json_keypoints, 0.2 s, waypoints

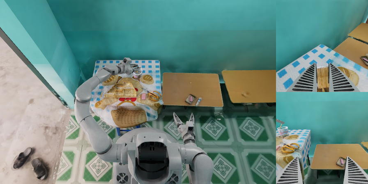R 343 -258 343, 93 -1 -36, -2 -100 -2, 119. L 770 85 363, 56 -61 -55, -74 -68 0, 32. Camera -154 41 1502, 51 3 -86, 2 -100 -2
{"right": {"points": [231.1, -256.6, 385.8, 344.4, -188.2, 344.5, 342.0, -327.3, 341.9]}, "left": {"points": [702.9, 158.4, 429.1, 751.2, 67.2, 362.6, 789.6, 102.5, 362.4]}}

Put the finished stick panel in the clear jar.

{"left": {"points": [703.2, 158.2, 412.7, 752.9, 68.9, 345.7, 787.6, 100.5, 345.6]}}
